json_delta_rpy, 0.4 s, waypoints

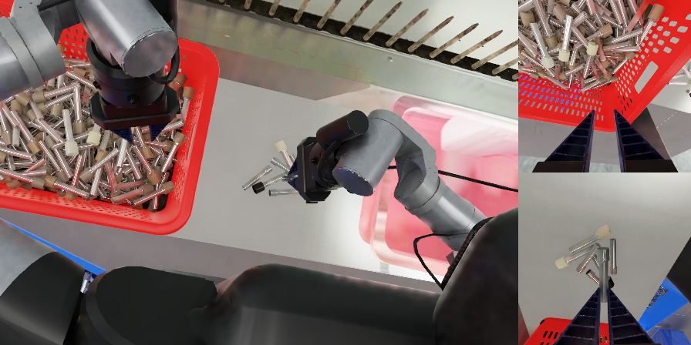R 263 -21 93, -2 8 -100, -98 -21 0, 12. L 253 276 238, -20 -7 -98, 34 -94 0, 30. Camera 98 208 966, 18 -18 -97, 16 -96 21

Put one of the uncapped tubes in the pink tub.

{"right": {"position": {"x": 1.1, "y": -15.2, "z": 21.2}, "rotation": {"roll": -1.7, "pitch": -0.7, "yaw": 7.4}, "grip": 0.00}, "left": {"position": {"x": 0.0, "y": 0.2, "z": 0.4}}}
